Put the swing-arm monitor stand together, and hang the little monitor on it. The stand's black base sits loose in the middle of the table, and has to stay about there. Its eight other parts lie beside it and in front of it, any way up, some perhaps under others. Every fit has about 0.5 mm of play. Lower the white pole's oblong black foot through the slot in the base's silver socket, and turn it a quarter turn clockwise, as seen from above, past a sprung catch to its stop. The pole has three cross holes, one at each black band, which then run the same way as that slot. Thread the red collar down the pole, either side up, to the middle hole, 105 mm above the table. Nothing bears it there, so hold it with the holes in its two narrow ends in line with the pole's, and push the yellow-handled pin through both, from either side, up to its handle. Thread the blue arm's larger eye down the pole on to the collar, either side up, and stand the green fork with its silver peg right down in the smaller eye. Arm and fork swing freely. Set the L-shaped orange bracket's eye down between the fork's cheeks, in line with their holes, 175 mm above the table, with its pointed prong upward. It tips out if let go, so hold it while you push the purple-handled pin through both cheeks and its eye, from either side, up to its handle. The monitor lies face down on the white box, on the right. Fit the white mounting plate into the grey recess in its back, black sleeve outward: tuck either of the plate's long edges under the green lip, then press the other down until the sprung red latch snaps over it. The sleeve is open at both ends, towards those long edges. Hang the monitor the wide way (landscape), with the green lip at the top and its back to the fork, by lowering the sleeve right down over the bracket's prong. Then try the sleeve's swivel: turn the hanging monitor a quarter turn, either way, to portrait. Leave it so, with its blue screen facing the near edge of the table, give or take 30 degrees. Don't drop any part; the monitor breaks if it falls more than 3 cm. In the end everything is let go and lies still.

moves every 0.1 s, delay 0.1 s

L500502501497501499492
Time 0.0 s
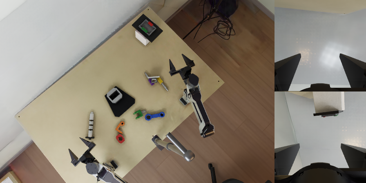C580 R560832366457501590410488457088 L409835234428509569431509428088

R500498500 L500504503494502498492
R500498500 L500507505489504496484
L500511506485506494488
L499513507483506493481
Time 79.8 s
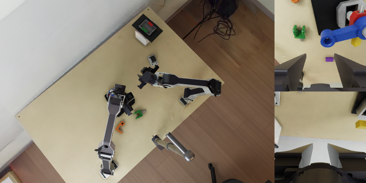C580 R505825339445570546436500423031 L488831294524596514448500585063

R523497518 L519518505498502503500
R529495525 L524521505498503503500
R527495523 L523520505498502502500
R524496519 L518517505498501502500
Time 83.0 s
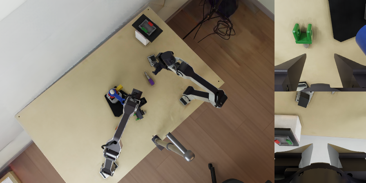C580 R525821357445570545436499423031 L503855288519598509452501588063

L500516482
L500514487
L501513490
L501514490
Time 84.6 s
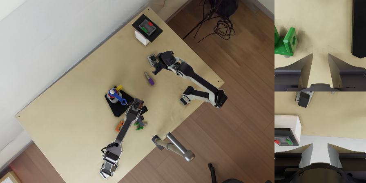C580 R525821357445570545436499423031 L504869280520598510453500588032

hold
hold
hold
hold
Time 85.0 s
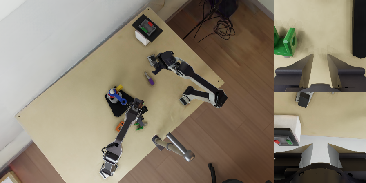C580 R525821357445570545436499423031 L504870280519598510453500588030

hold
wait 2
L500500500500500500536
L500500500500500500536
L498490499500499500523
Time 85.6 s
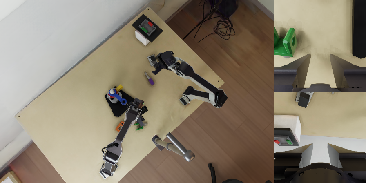C580 R525821357445570545436499423031 L504870280519598510453500588043

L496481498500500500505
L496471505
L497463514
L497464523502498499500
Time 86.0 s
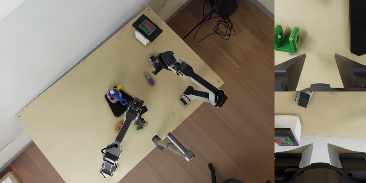C580 R525821357445570545436499423031 L504866279518598508454501589066

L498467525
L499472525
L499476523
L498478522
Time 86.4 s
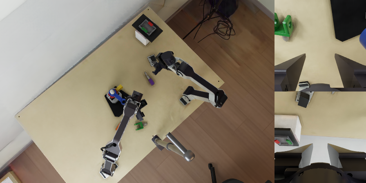C580 R525821357445570545436499423031 L503851288519598510453500588066

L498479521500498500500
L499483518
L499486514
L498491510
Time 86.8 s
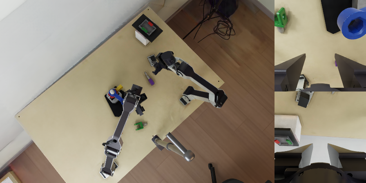C580 R525821357445570545436499423031 L502844295519598511452500588066

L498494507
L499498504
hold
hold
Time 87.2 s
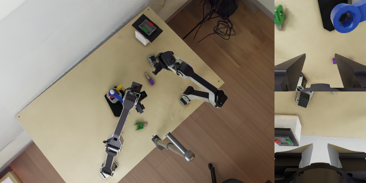C580 R525821357445570545436499423031 L502842297519598511452499588066

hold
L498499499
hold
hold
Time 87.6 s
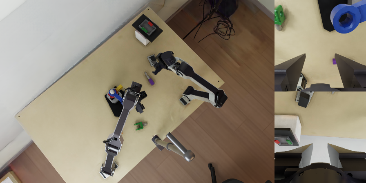C580 R525821357445570545436499423031 L502842297519598511452500588066

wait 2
L499500494500501500500
L498500488500502500500
L496500478500504500500
L494499472501505499500
L492501465501506499500
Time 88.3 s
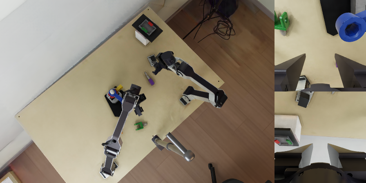C580 R525821357445570545436499423031 L500843292519598509455501589066

L491502463501506500500
L493501473500504500500
L495501477501504499500
L497503480501504499500
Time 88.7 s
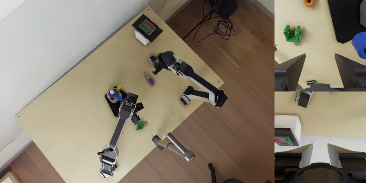C580 R525821357445570545436499423031 L497845281519598507461501592066

L496503479
L498501486
L499501489501502500500
L499501490
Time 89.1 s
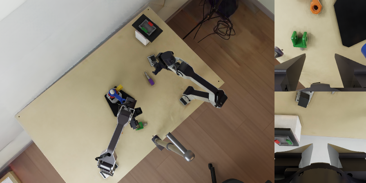C580 R525821357445570545436499423031 L495846275520598506463502593066

L499502490501502500500
L499501492
L500501493501502499500
L500501493
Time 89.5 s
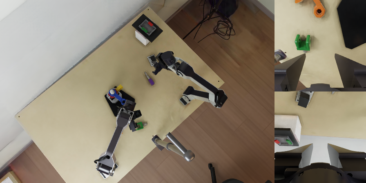C580 R525821357445570545436499423031 L494847271520598506464501593066

L500502493
L500501494501501500500
L501500497
L501499499
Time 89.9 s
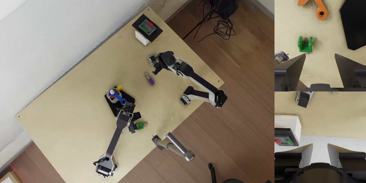C580 R525821357445570545436499423031 L494848269520598506466501594066

hold
hold
L505506496
L509513492
L514521487
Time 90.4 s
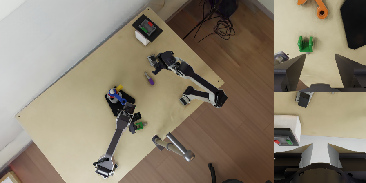C580 R525821357445570545436499423031 L495850268521598507467501594066

L517525486
L518526484
L515524485
L510518489
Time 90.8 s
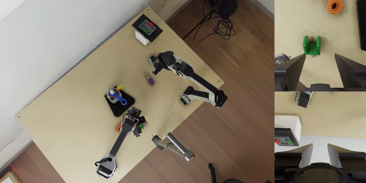C580 R525821357445570545436499423031 L501858263521598507467501594066

L507516493
L506515495
L506515495
L505513496
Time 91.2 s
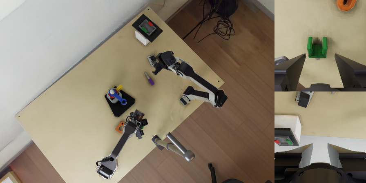C580 R525821357445570545436499423031 L504863261521597507467500594066

L503511498
L502510499
L501510499
L502510499
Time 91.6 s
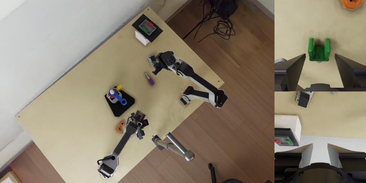C580 R525821357445570545436499423031 L506866260521597507467500594066

L501509499
L501508500
L501506500499500501463
L500504500500500501463
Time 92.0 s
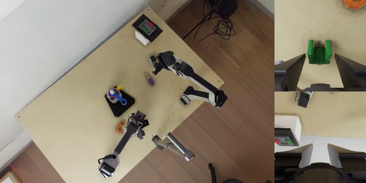C580 R525821357445570545436499423031 L506869260521597507467500594060

L500502499500500500477
L501501500500500500486
L501501500500500500486
L500501500500500500486
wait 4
L500489500
L500478500
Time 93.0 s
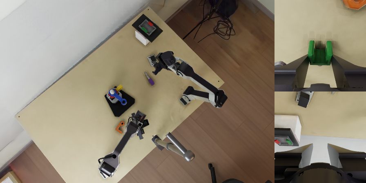C580 R525821357445570545436499423031 L506869260521598507467501594044

L494465508502504505490
L488456517504507509490
L483453524505509513490
L480455526505510515490
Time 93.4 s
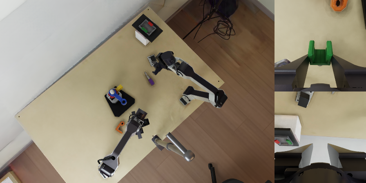C580 R525821357445570545436499423031 L502858262511599506475497597044

L479457527505510515490
L478459526504510516490
L477459526504510516490
L477459525503510516490
